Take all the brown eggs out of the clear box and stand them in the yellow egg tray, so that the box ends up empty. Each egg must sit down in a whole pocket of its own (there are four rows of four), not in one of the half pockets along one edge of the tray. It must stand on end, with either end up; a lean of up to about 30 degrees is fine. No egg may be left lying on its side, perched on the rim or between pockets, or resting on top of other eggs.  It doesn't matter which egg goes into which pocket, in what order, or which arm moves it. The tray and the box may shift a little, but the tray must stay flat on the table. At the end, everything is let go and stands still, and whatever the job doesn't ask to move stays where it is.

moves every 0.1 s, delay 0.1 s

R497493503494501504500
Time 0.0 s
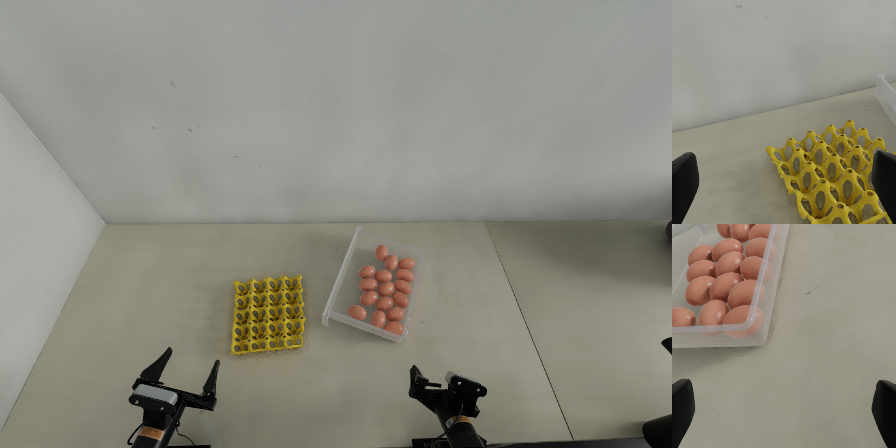C550 R565711307492557582593535485099 L431683311514512598598514484099

R494487507489502508500
R492486510485505512493
R490490511483506513492
R490496509482508514488
R489500509482509514492
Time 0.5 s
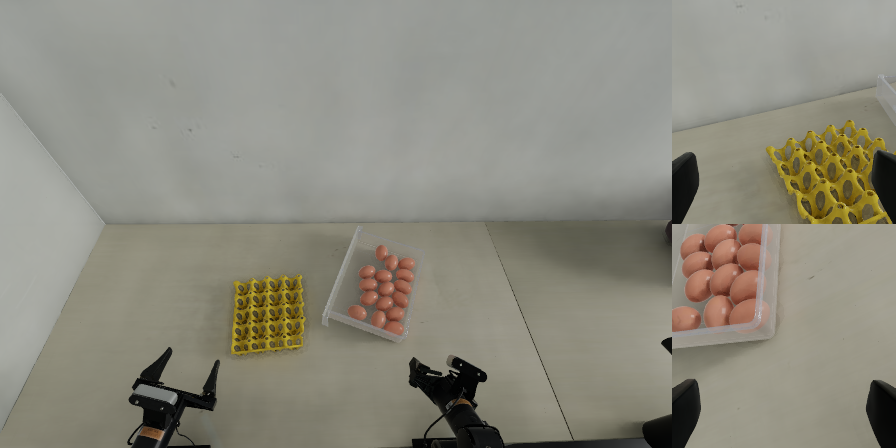C550 R562707310488571569586542472089 L431683311514512598598514484099

R489501509482510514488
R489502510482511513492
R489502512483511513488
R488501513483512513492
R487501515484513513488
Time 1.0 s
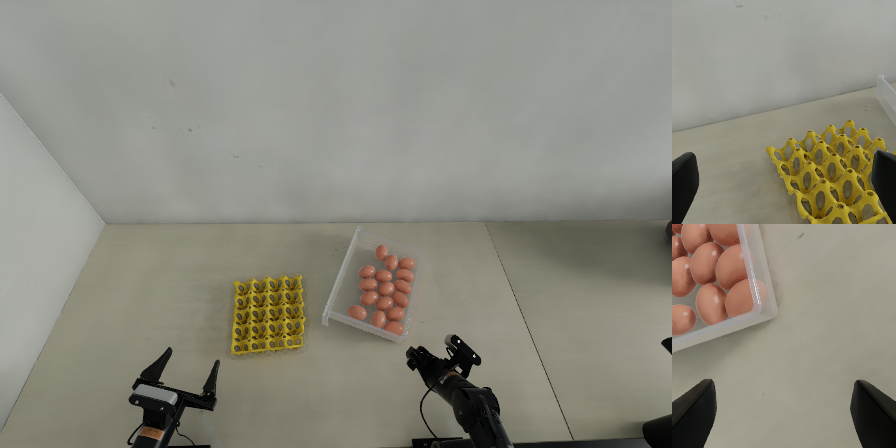C550 R557707314483583552572547448071 L431683311514512598598514484099

R486500517484514512492
R486500519484515512488
R485499521484516512492
R484499524485516511488
R483500525485516511492
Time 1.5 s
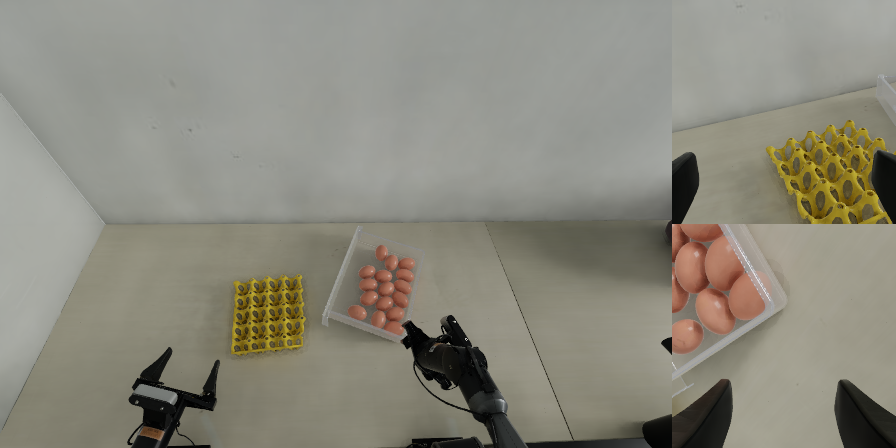C550 R552707322479590537551542425053 L431683311514512598598514484099

R482500527486517511495
R481500529486517511500
R480501530486518511500
R479502531486518510500
R478504531486518510500
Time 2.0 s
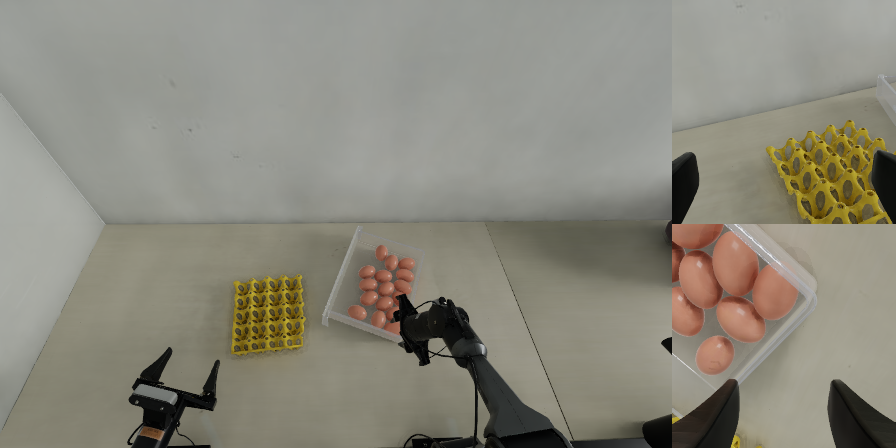C550 R545707333474593527528534410049 L431683311514512598598514484099

R478506531486518510500
R478508529485518510500
R477509528485518509500
R477511525485517508500
R479512521485516507500
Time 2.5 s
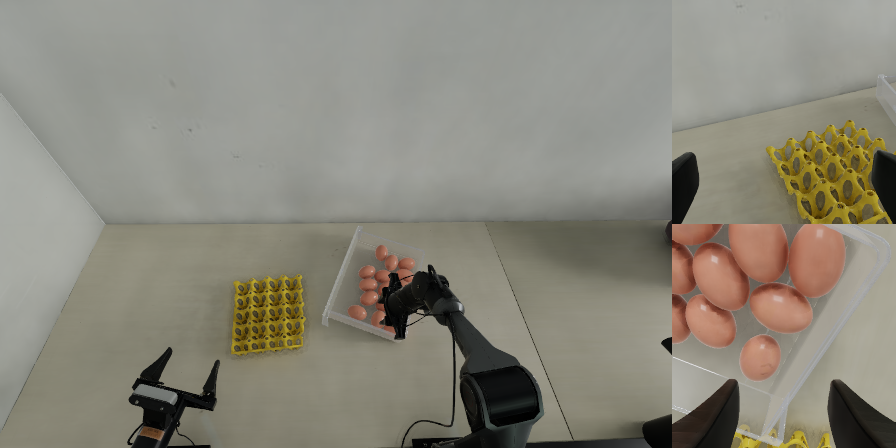C550 R535710348468593517498517402049 L431683311514512598598514484099

R484510515488512506500
R486510510489510505500
R488509508491509504500
R489508506491508503500
R490507505492507503500
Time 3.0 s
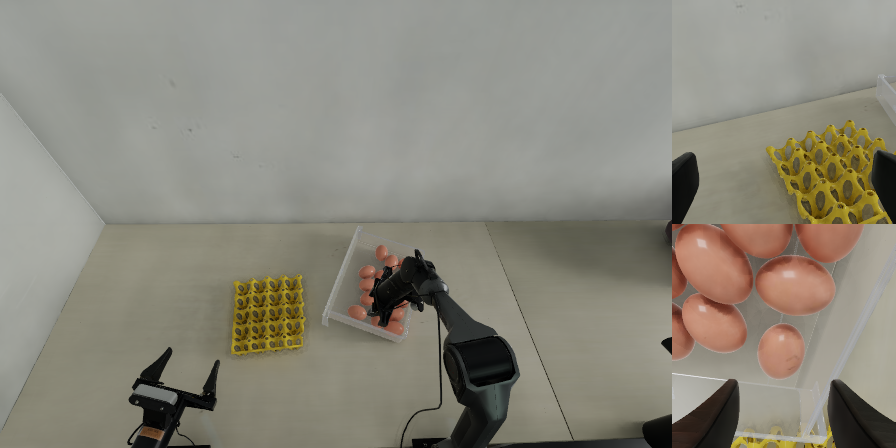C550 R530714354465593511483505402049 L431683311514512598598514484099

R493505502494504502500
R493505501495503502500
R493506501495503501500
R492507502494504502500
R492507502493504502500
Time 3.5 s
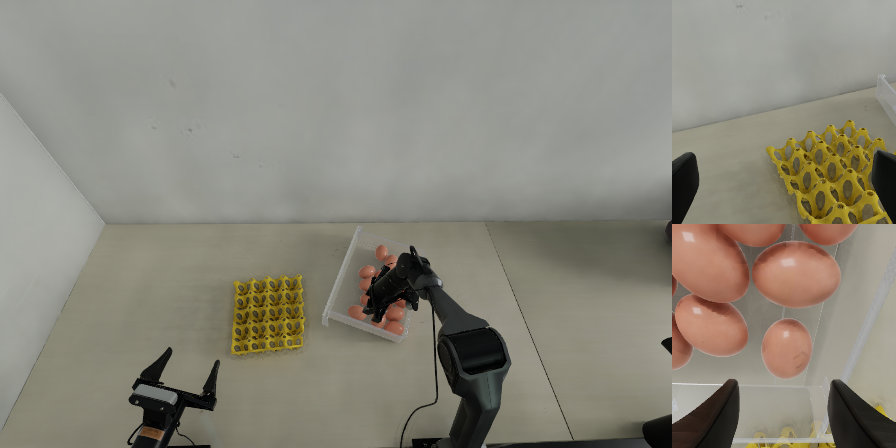C550 R528716356464593507475498403049 L431683311514512598598514484099

R494505500495503502500
R496503498496502501500
R497501497
R497501497
R498501498
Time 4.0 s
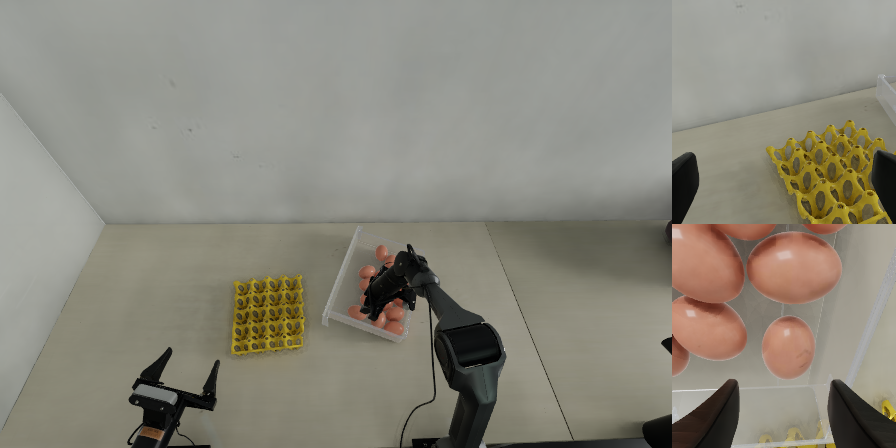C550 R527717357463593506472495404049 L431683311514512598598514484099

R498501498
R498501498
R499500498
R499500499
hold
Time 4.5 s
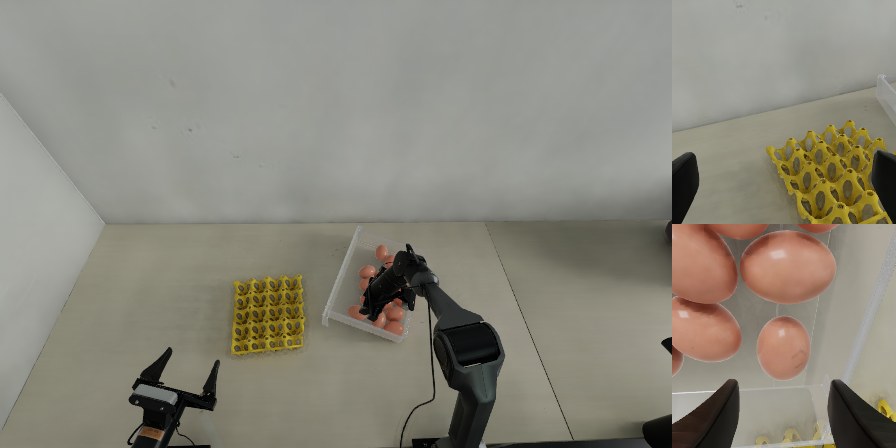C550 R527717356463593504473493404049 L431683311514512598598514484099

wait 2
R496513500497502501500
R493523499494504502500
R494522499494504502500
R495521500496504501500
R495519501498503501500
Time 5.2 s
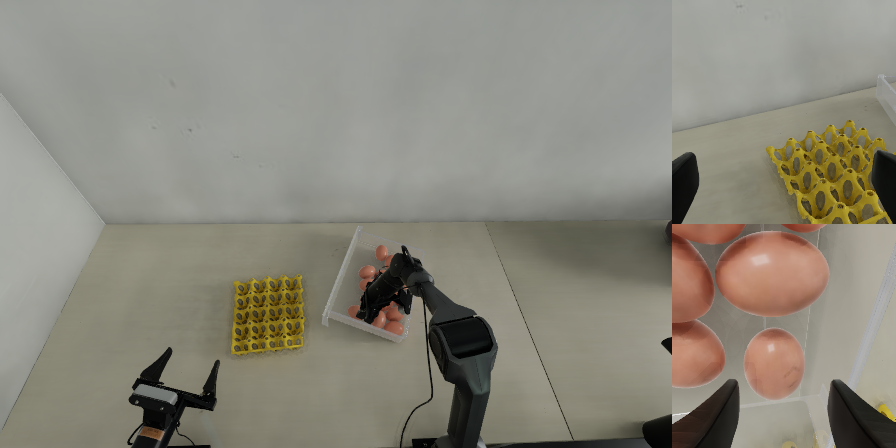C550 R525723355461592498470486406049 L431683311514512598598514484099

R495518501498503500500
R497515500
R498513499
R499511499
R499512499
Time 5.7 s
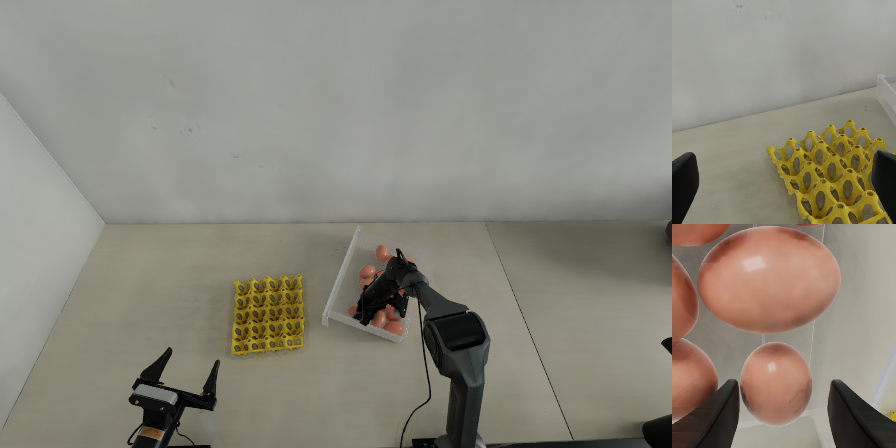C550 R523728355461592497468483407049 L431683311514512598598514484099

R499512499
R499510499
R500509500
R500508500
R500507500
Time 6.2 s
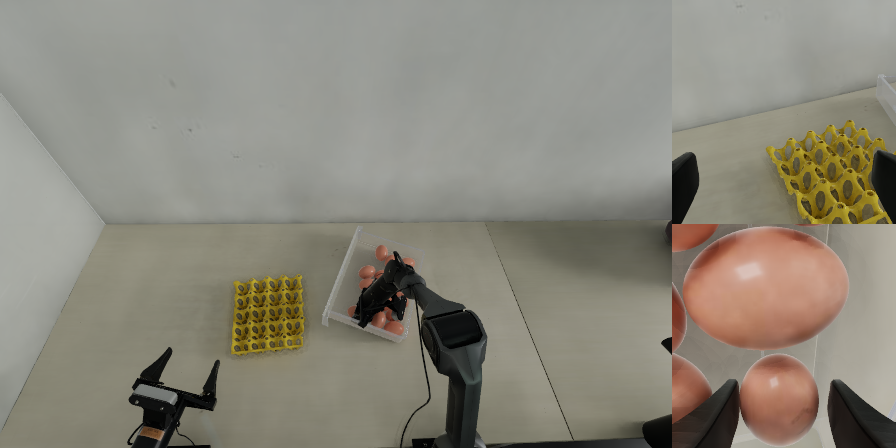C550 R522731355461592497466483407049 L431683311514512598598514484099

R501505500
R501504499
R501504499
R501504499501499500495
R501504499500499500495
R501503499500500500492
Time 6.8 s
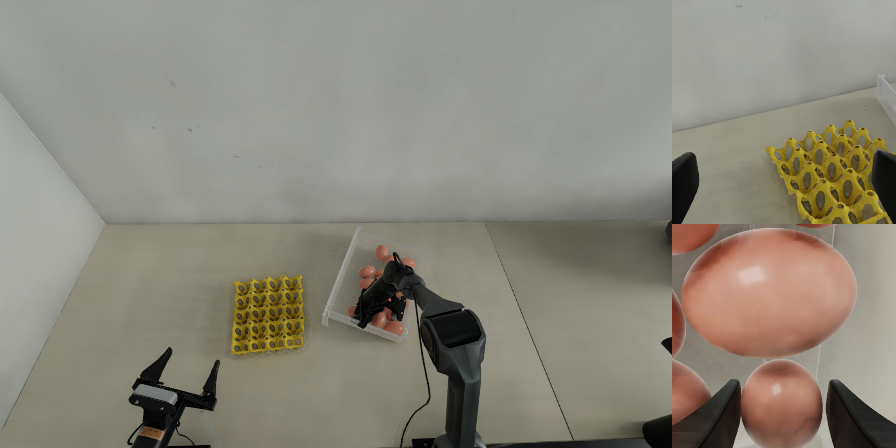C550 R522732355461592498467483407046 L431683311514512598598514484099

R501502500500500500492
R501501500501500500492
R500500500501500500495
R501491502500500500495
R502482503500500500506
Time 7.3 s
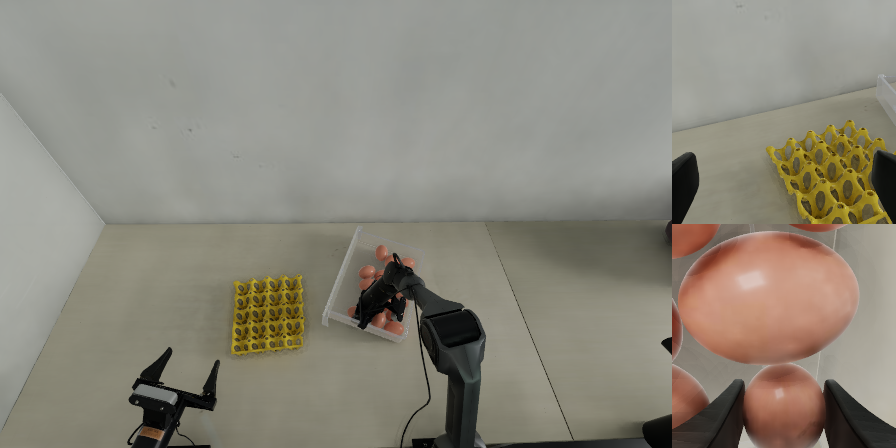C550 R522733355461592498467484407042 L431683311514512598598514484099

R502470506
R503460507
R498457508503497497500
R494460508506493495500
R486467507509488492500
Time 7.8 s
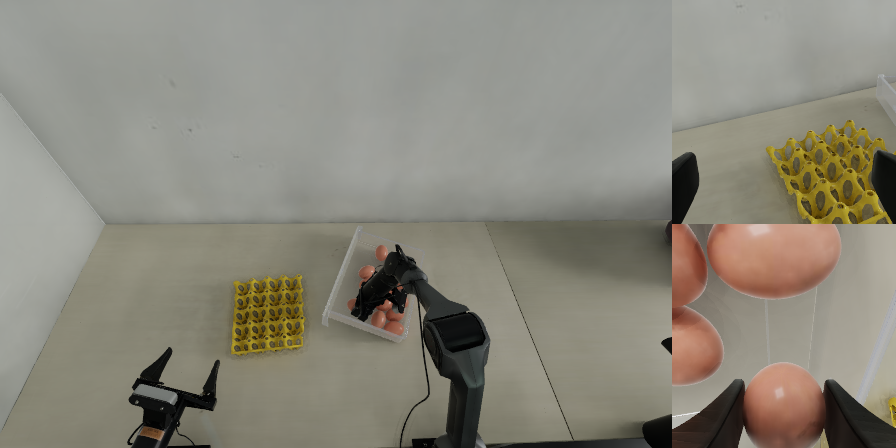C550 R521722358462593499469486406042 L431683311514512598598514484099

R478472506512484491500
R474476506513483490500
R473478507514483489500
R473479508515483489500
R473480509515483489500
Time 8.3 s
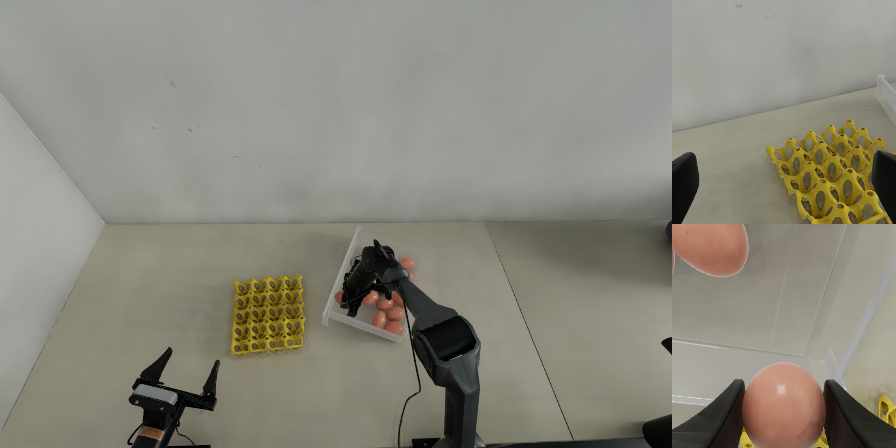C550 R511715359472596506490503401042 L431683311514512598598514484099

R472483509515483489500
R472485510515483488500
R472487510515483488500
R472487510515483488500
R472488510515483489500
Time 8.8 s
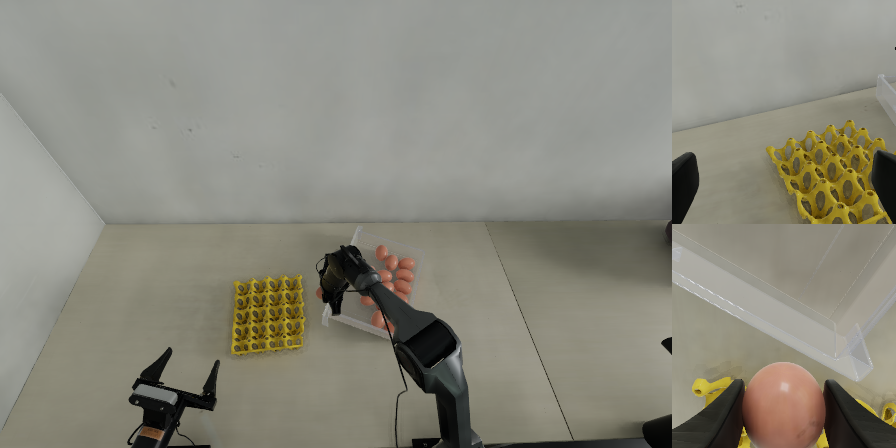C550 R497711362483596521520524405042 L431683311514512598598514484099

R471488510516483489500
R471488510516482488500
R471488510516482488500
R471488511516482488500
R471488511516482488500
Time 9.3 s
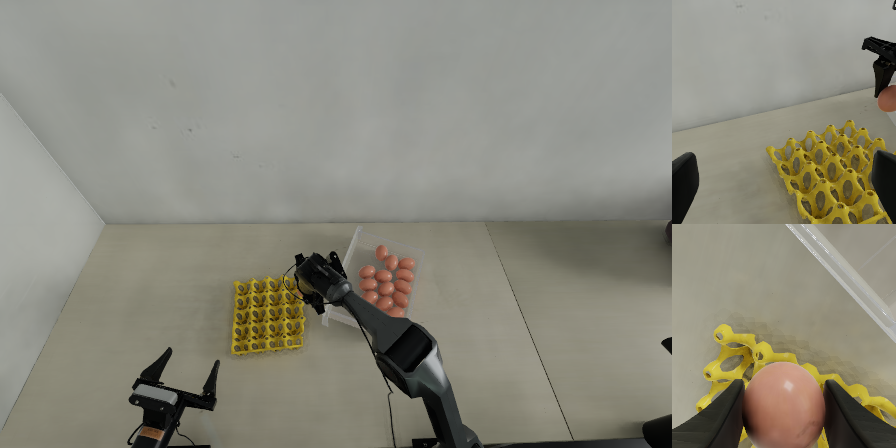C550 R484709364489593536547537420042 L431683311514512598598514484099

R471488511516482488500
R471488511516482488500
R470488511516482489500
R470488511517482489500
R469489511517482489500
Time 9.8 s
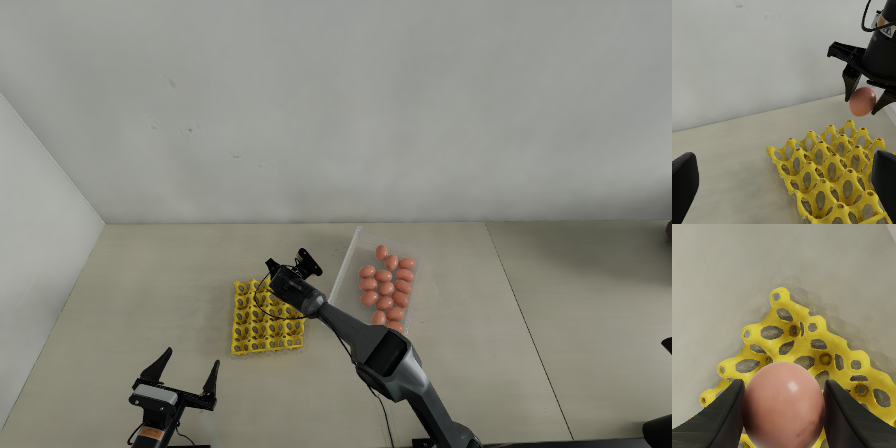C550 R473709366491587549569541440042 L431683311514512598598514484099

R467488512517481489500
R466488512517481490500
R466488512518481490500
R466489512518481490500
R465489512518481490500
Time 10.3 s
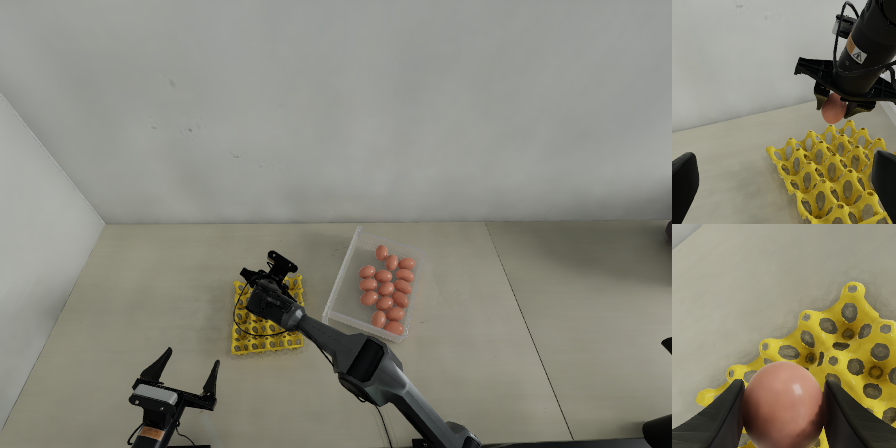C550 R460709368488578562587539468042 L431683311514512598598514484099

R465490511518481490500
R466491511518481490500
R468493510518481490500
R471493509517482491500
R480491508513487494500
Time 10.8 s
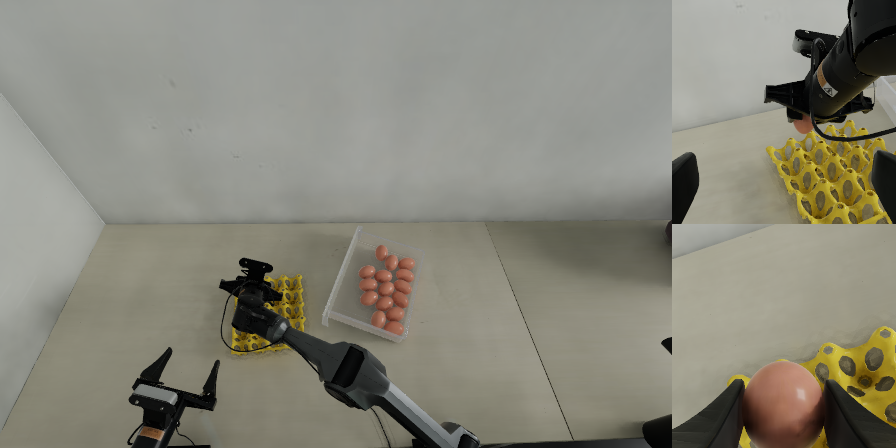C550 R447712371480567572596529500042 L431683311514512598598514484099

R484491507513487495500
R486490507513487495500
R487491506512488495500
R489490505512488495500
R490491504513487495500
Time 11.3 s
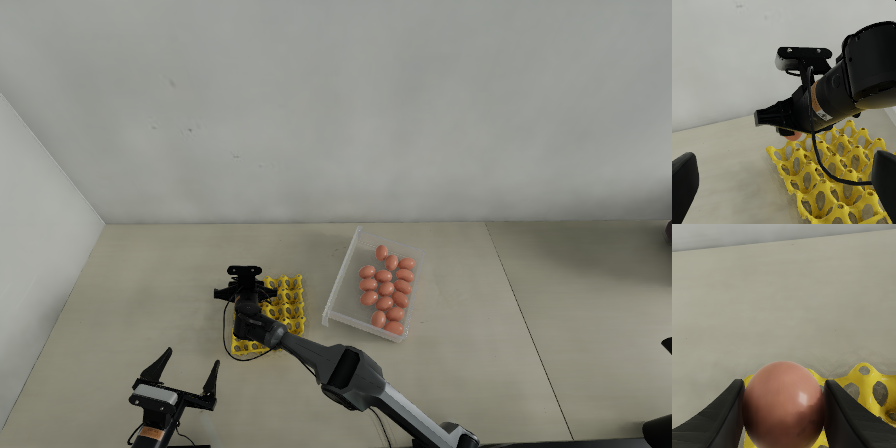C550 R442715373472558576596518521042 L431683311514512598598514484099

R491493503513487494500
R492490503514485494500
R493487503516483494500
R494484503515484495500
R495483503513487497500
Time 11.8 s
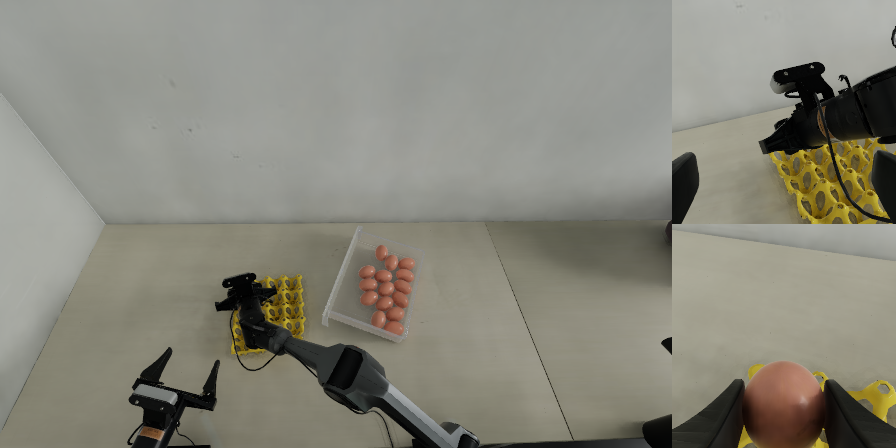C550 R439719372461551577590502544042 L431683311514512598598514484099

R498481506509493499500
R499480506506497501500
R500480506504500502500
R500481506503500502500
R500482505503500502500
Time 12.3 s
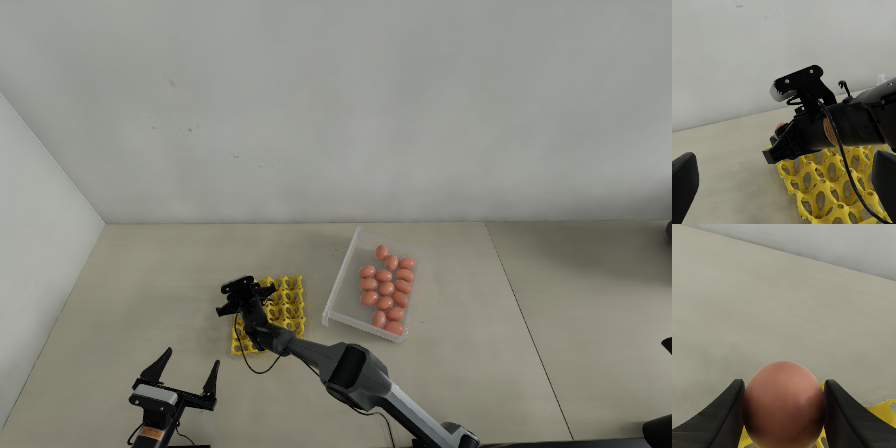C550 R438719372457548576586498550042 L431683311514512598598514484099

R500482505503500502500
R500484505503500502500
R500489504
R500494502
R499497501
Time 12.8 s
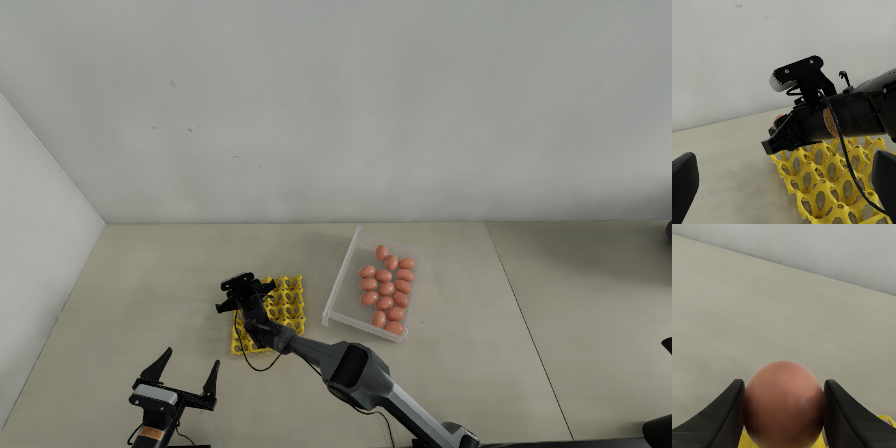C550 R439715374456545577586497551042 L431683311514512598598514484099

hold
hold
hold
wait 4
R498511503
R496520508
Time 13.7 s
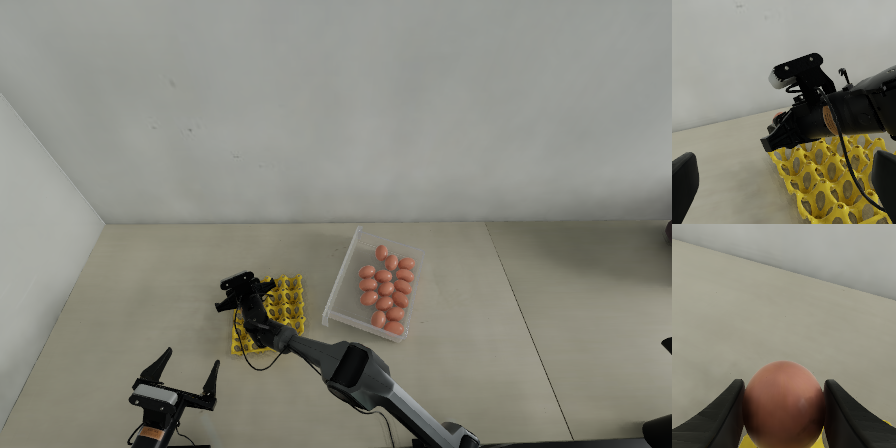C550 R438714374455545578586498551042 L431683311514512598598514484099

R496527509
R497531509
R499528506
R500522503
R500515501
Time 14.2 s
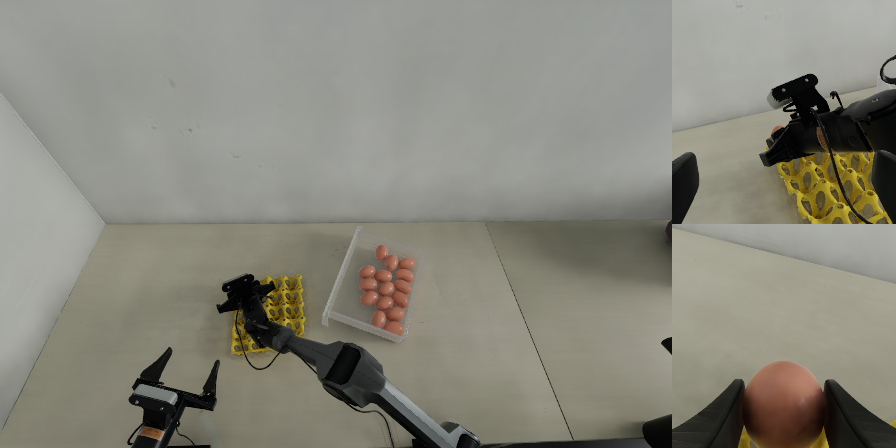C550 R437723376455545577586498551042 L431683311514512598598514484099

R500511501
R500508501
R501507501
R501506500500500499514
R501505500500500499506
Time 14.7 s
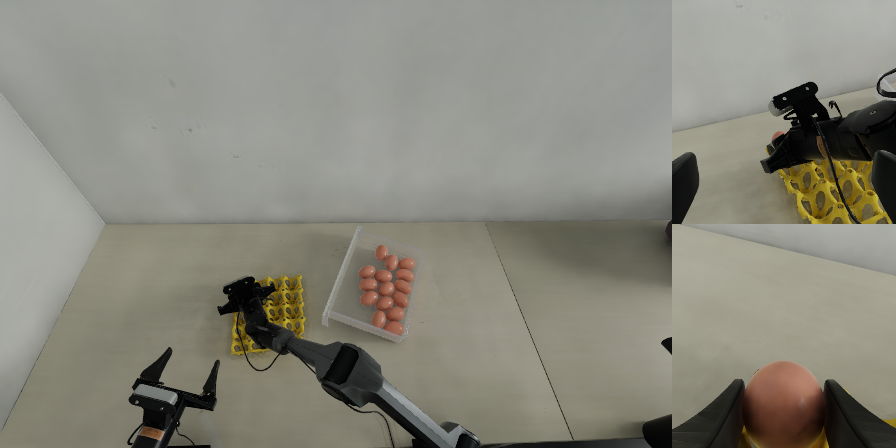C550 R436726377455545577586499551044 L431683311514512598598514484099

R501505500
R501505500
R501505500
R501505500
R501504500
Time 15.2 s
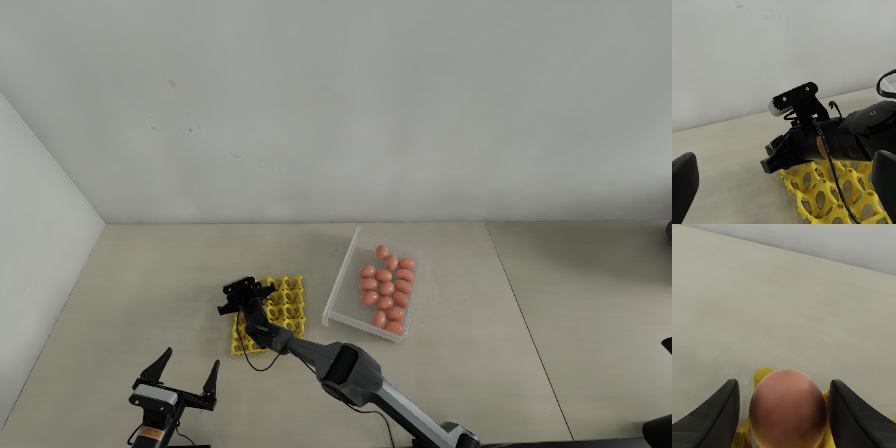C550 R436726377455545577586499551048 L431683311514512598598514484099

R502495499500500500508
R502486498500501500508
R503475496500501500506
R504465494
R514463495501503496500
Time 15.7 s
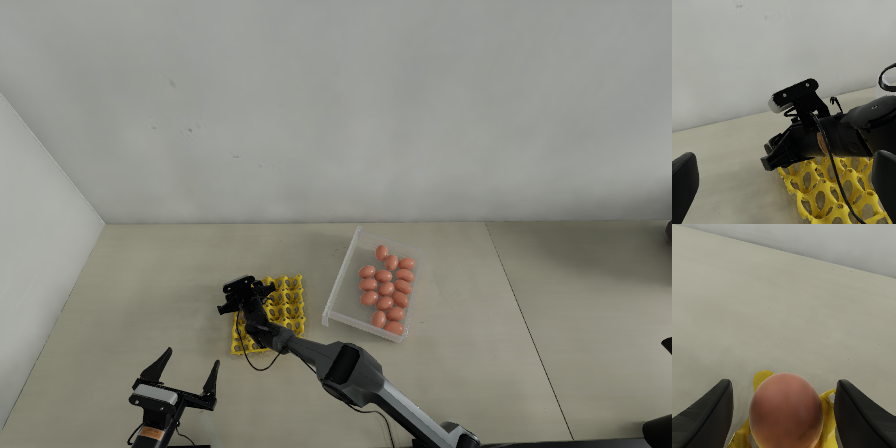C550 R437723376455545577586498551056 L431683311514512598598514484099

R524466496502505491500
R536476498501508484500
R543484499501510479500
R547491500499509479500
R548495500498508480500
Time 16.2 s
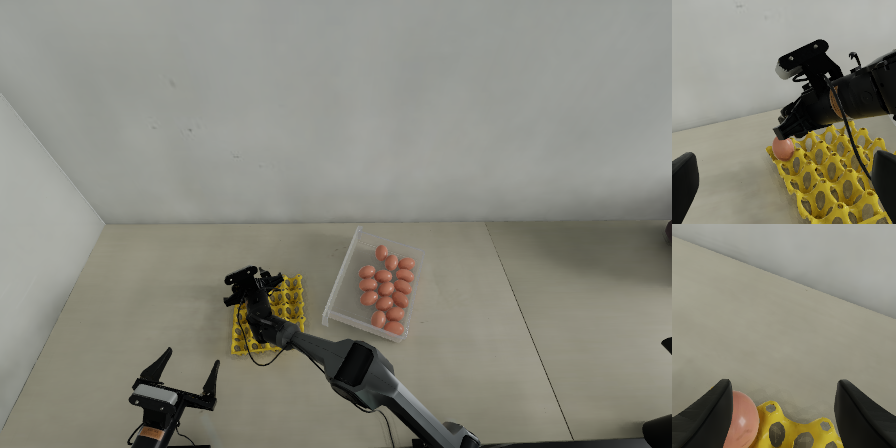C550 R450711377471549582588480543056 L431683311514512598598514484099

R547496500497507482500
R549497502496507483495
R551497503495506483495
R550498503495506484495
R550499502494505484494
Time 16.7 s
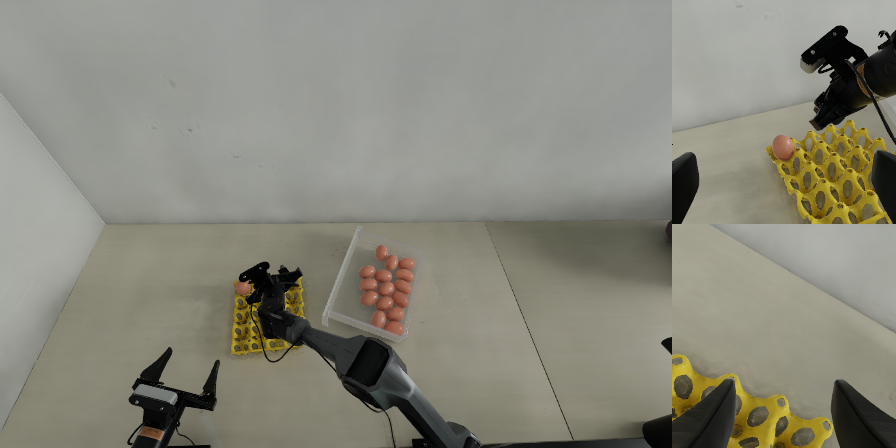C550 R465709378487556582584463539052 L431683311514512598598514484099

R550500502492504484495
R549501501491504484500
R549502501490503485500
R549502500490502486500
R548503500489501486500
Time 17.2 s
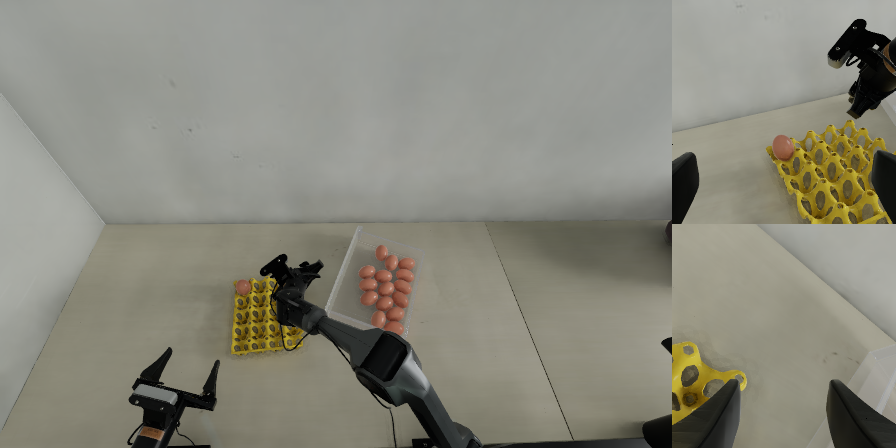C550 R484709380504565576576449540047 L431683311514512598598514484099

R549503500488501487500
R549504500487500487500
R548505500486499488500
R547505499486498489500
R547506499485497490500
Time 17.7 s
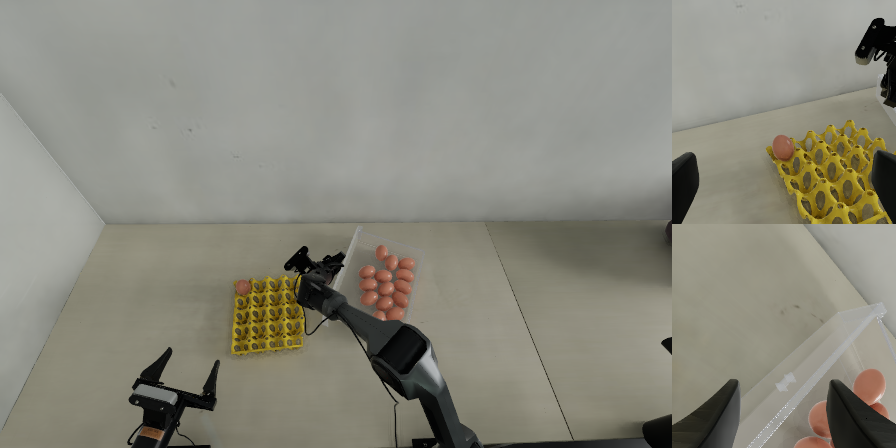C550 R505709383516575565565443550047 L431683311514512598598514484099

R546506499485497490500
R545506498482495490500
R545507498479493491500
R544507498478490493500
R542506499478489495500
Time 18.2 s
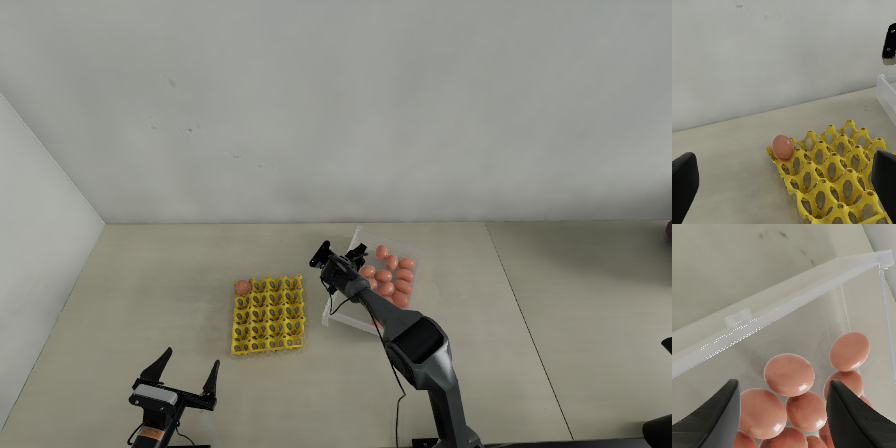C550 R522712384523584549554447565047 L431683311514512598598514484099

R527505498484492497500
R523505498486491499500
R521508498486491500500
R519509498486490500500
R516508498490493500500
